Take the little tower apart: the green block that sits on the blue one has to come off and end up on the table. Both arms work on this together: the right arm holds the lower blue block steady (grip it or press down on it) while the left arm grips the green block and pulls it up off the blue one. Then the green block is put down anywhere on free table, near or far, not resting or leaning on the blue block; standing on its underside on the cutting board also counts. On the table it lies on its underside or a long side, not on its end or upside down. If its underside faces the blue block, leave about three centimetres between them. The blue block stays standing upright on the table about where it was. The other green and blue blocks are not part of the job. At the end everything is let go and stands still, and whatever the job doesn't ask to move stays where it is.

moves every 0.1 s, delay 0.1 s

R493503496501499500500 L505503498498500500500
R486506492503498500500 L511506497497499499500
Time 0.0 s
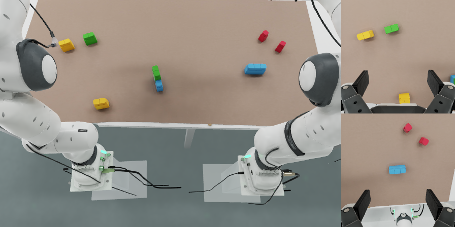C569 R606672426501600494599498488088e602621312 L397676440499600501600501509088e399623321

R472512483505497501500 L521512494494499499500
R461517474507496501500 L531516491491498498500
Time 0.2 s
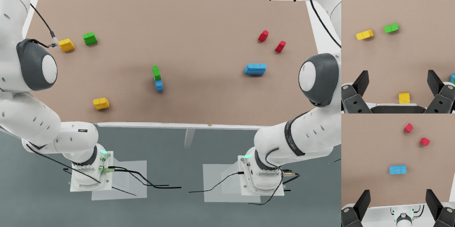C569 R604673426501600495599498490088e602621312 L398677440499600500600501509088e399623321

R447522461509496501500 L543522488489497497500
R438526451510497502500 L551526487489497497500
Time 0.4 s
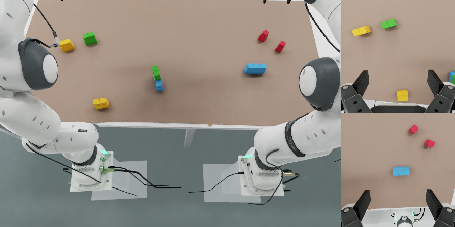C569 R598676425501600497600498493088e601620308 L401679438499600495600501509088e400623323

R432530444511497502500 L555528486489497497500
R432532442511497503500 L556529484489496497500
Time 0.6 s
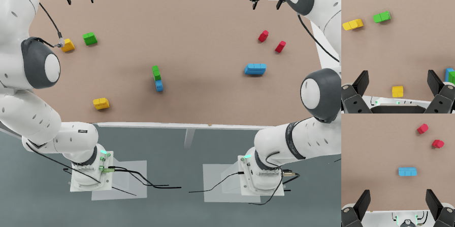C569 R588680421502600501600499496088e600619301 L409683436500599490600501510088e400624324

R433534443511497503500 L556530482489496496500
R436534445510498503500 L555530480489496496500
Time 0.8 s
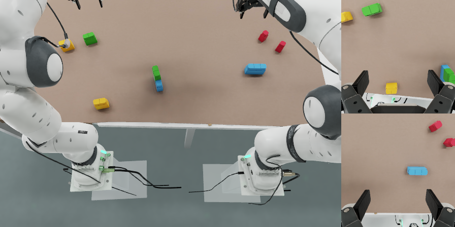C569 R576684414501600506600499499088e600619293 L417688434501599485599501511088e402624327

R437534448510498503500 L554531479489496496500
R437534450510498503500 L553531478488496497500
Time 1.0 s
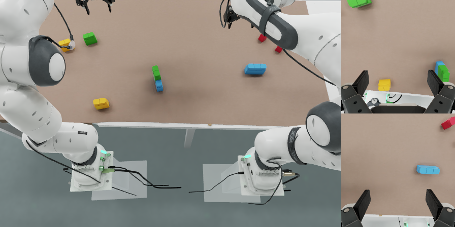C569 R564689407501599511600499501088e599619286 L425693432502598479599500512088e403625328

R437534452510498503500 L553531478488496497500
R438534453510498503500 L553531478488496497500
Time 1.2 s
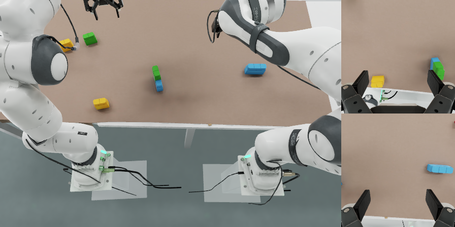C569 R553695401500599515600500504088e599620281 L432698429504597474599500513088e404626330

R438534455510497504500 L552531478488496497500
R439534456510497504500 L552532477488496497500
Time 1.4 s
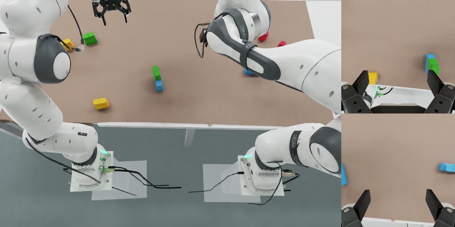C569 R542700395499598520600500506088e599621278 L440703426505595469599500514088e405627333

R440535458510497504500 L551532476488496497500
R440535459510498503500 L550532476488496497500
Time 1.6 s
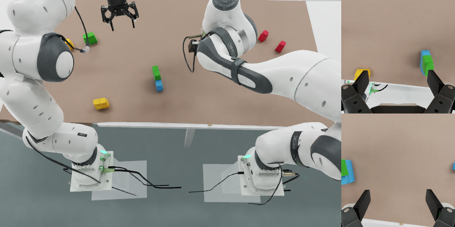C569 R531706389497597524600500510088e598621276 L448708422506593464599499515088e407628335

R439536462510498503500 L549533475488496498500
R438538465509497502500 L548534475489496498500
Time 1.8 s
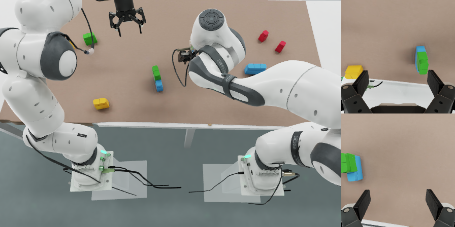C569 R521711383496596529599501512088e597622275 L455713419507590458599499516088e409629338

R437542471509497502500 L548536474489496497500
R436547477509497502500 L547537474489496497500
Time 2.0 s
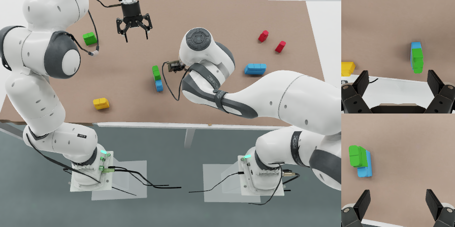C569 R511717377494594534599501514088e594622274 L461718415508588453599500517088e410631340

R441548485508496502500 L541535474489496497500
R445548490507496502500 L535533475489496498500
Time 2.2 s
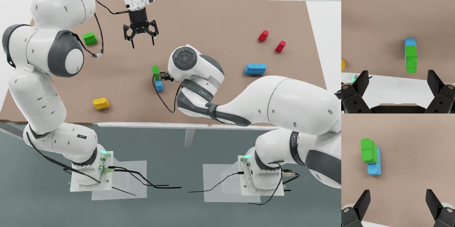C569 R501723372494592539599500516088e591622277 L468724411510585448598500518088e412633343

R453542498506496503500 L528528477489495498500
R457537503505496504500 L522525479490495498500
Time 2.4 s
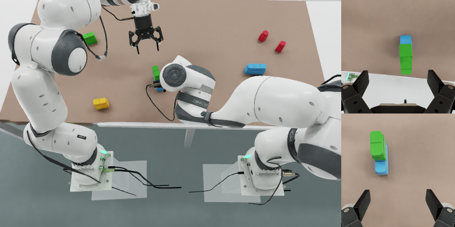C569 R495731370494589544598498519088e586621283 L472729407511582443598500518088e413635345

R466529508503496505500 L516519483491495498500
R473523509500497505500 L512514485493496498500
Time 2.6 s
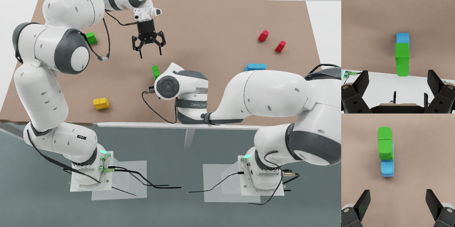C569 R490737370494587549598495521088e583621291 L475733404512578439598500519088e414636348

R480512507497499505500 L509507490495496498500
R486506504496500504500 L508502493497497499500
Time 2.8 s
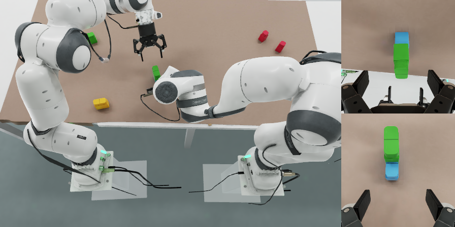C569 R488741372491585551597496523088e583622301 L476736402513576436598500520088e414637349

R489501502497500503500 L506499495
R493498502 L506498496
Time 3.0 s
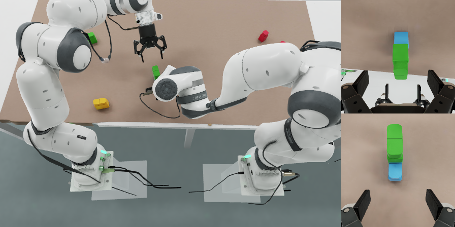C569 R486742372490587548597499523088e585622309 L476736402513575436598500521088e414638349

R496496502 L506498496
R497496502 L506498496
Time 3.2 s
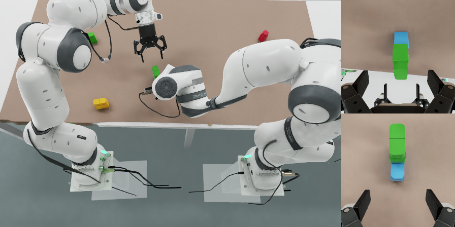C569 R485742372489587548597500524088e585623311 L476736402514575436598500521088e414638349

R498497503 L504498496
R499499503 L502499497
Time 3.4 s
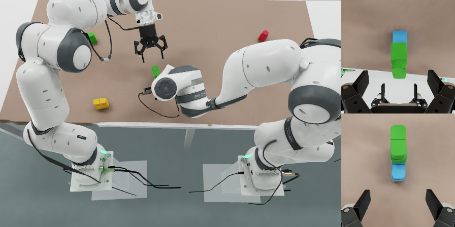C569 R484742372489587548597500523088e585623311 L477736402514575435598500522088e414638349

R500500502 L501499497
hold
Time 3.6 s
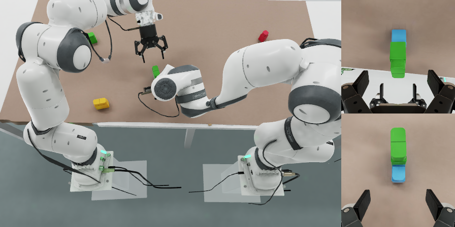C569 R484741373489586549597500523088e585622311 L477736401515575435597500523088e415638349

hold
hold
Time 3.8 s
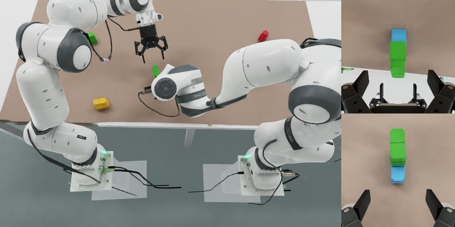C569 R485741373489586549597500523088e585623311 L477736401515574435597500523088e415638349

hold
hold
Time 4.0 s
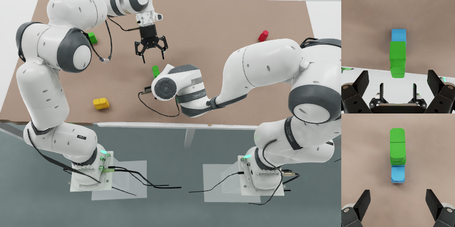C569 R485741373489586549597500523088e585623311 L477736401515574435597500523088e415638349

hold
hold
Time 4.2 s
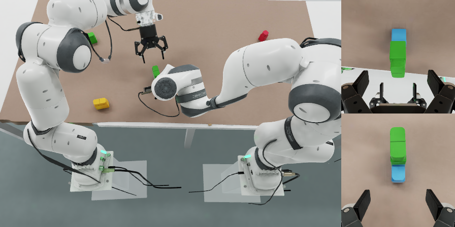C569 R484742373489587549597500523088e586623312 L477736401515574435597500523088e414638349

hold
hold
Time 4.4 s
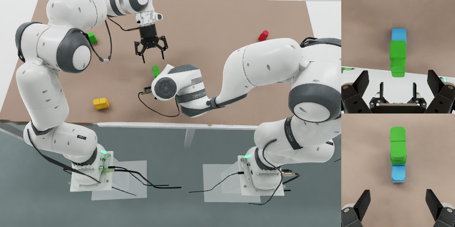C569 R484742373489587549597500523088e586623312 L477735401515575435597500523088e414637349

hold
hold
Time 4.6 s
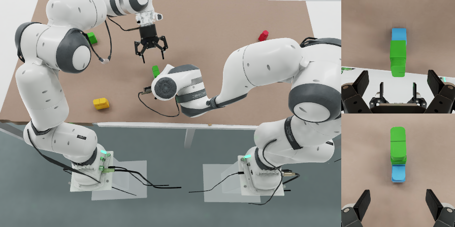C569 R484742373489587549597500523088e586623312 L477735401515575435597500523088e414637349

hold
R499512508 L502510493
R497525516 L505520485
R495538520 L507528478
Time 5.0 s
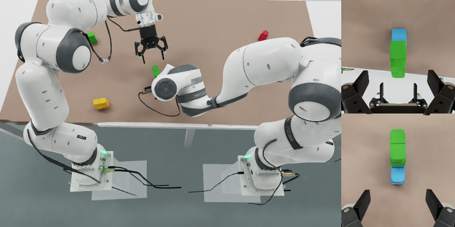C569 R485742375489585551597499524088e586623314 L478737400515575435597500523088e415637349

R492548519494501501500 L508531473
R490547515493501501500 L506526476
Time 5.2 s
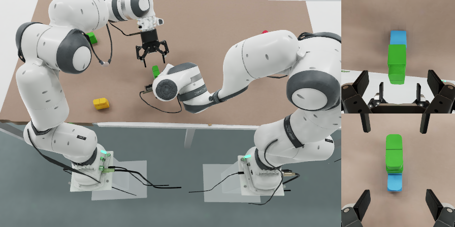C569 R485746379489584553597498524088e586625322 L479741397515575435597501524088e415637348

R490540511495501500500 L504520480
R491524506497501500500 L501510488
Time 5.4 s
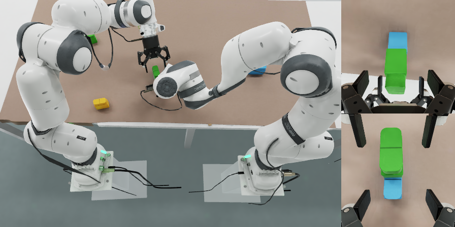C569 R485753381488586550597499524088e586630331 L480746393515575435597502524088e416637348

R492511501 L500503494
R494501499 L500498498
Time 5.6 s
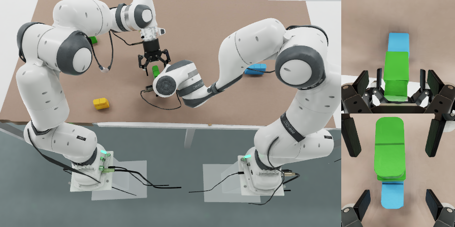C569 R484757382488587547597500524088e585633337 L480748391515575435597502524088e416637347

R496497499 L500497500
R498497500 L500498500
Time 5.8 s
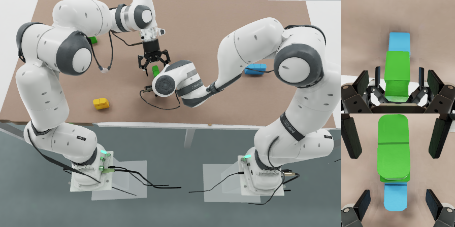C569 R483758382488588547597501524088e585634338 L480748391515575435597502524088e416636347

R499498500
hold
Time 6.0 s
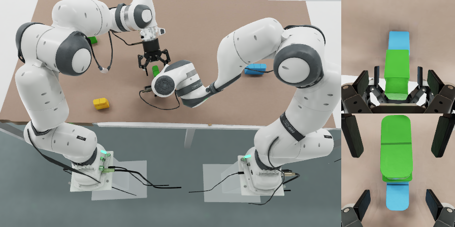C569 R482758382488587547597501523088e585634338 L480748391515575436597501524088e416636347

R501498501
R502497501
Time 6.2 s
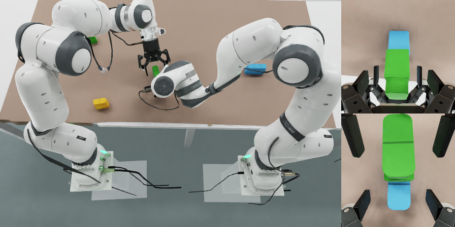C569 R482758382488587547597500523088e584634338 L480748391515575435597501523088e416636346

R502497502
R503497502
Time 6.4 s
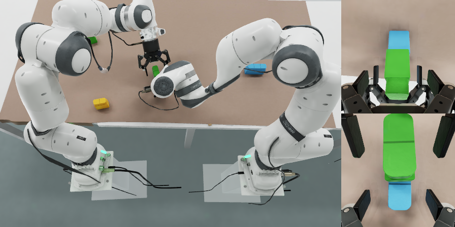C569 R482758382488587548597500523088e584634338 L480748391515575435597500523088e416636346

R502497501
R502497500
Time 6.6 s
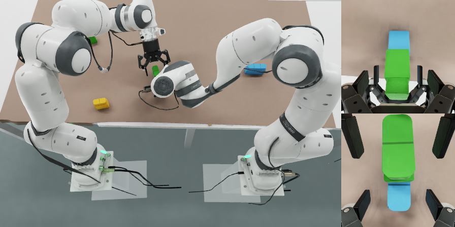C569 R482758382489587548597500523088e584634338 L480748391515575435597500523088e416636346

R502498500
R502499499
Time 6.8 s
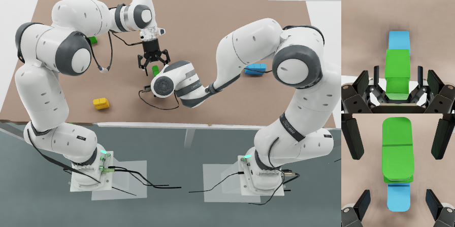C569 R482757383489587548597500523088e584634337 L480748391515575435597500523088e416636346

R502500498
R502501498
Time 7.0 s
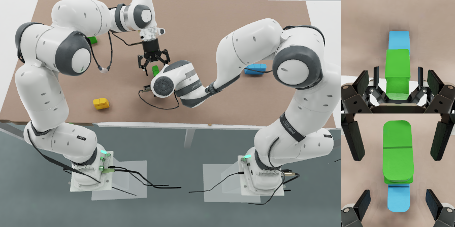C569 R482757383489587549597500523088e584633337 L480748391515575435597500523088e416636347

R503502498
R502502498
R502502498
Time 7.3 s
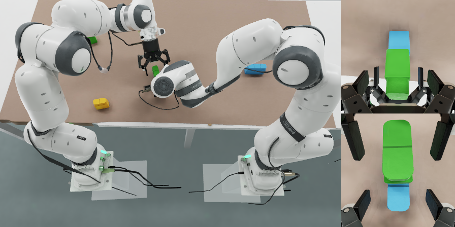C569 R482757383489587549597500523088e584633337 L480748391515575435597500523088e416636346

hold
hold
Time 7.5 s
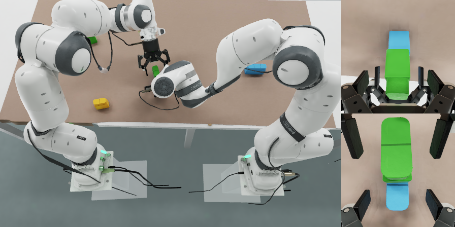C569 R483757382489587549597500523088e584633337 L480748391515575435597500523088e416636346

hold
hold
R499499500499500501460 L500500500500500500460
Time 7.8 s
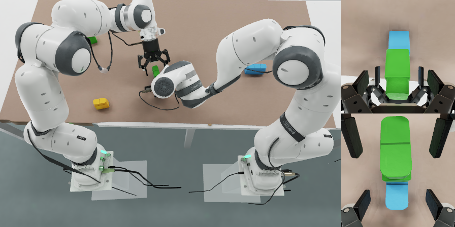C569 R483757382489587549597500523088e584633337 L480748391515575435597500523088e416636347

R500500500499500500460 L500500500500500500460
R500500500500500500460 L501500501500500500460
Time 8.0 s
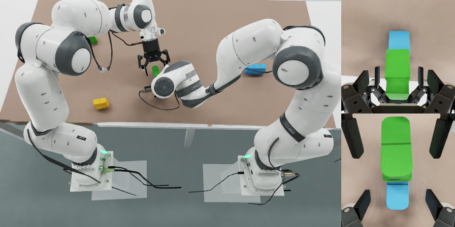C569 R483757382489587549597500523080e584633337 L480748391515575435597500523079e416636347

R500500500500500500460 L501500501500500500460
R500500500500500500460 L501500500500500500460
